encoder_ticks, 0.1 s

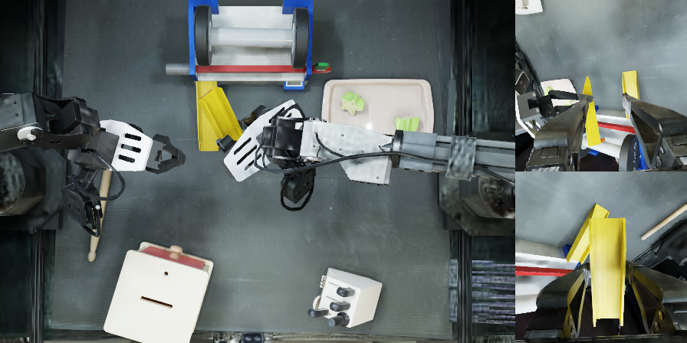R joints -9 10 10 -2 37 -135, 82 38 145, 11 51 -85, -65 69 33, 40. L joints 17 -22 36 -23 51 132, 40 131 202, -17 -52 -83, 21 81 -55, 42. Camera -1 1 854, 3 -1 -100, 1 -100 1
1944,2163,2165,2020,2469,510,40,2246,1792,2453,1784,2623,3555,42

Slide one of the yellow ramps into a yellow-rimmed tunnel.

1952,2165,2162,2014,2441,492,28,2265,1776,2463,1797,2593,3562,42
